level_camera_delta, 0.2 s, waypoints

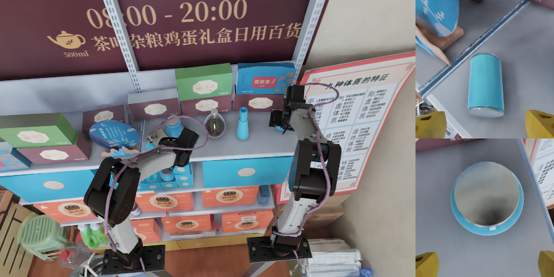R 287 784 611, 10 86 49, 98 1 -21, 70. L -218 808 510, -60 57 56, 69 2 72, 55. Camera 867, -2 82 57, 100 3 0

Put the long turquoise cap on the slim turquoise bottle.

R473466496531488502496 L500500500500500500499
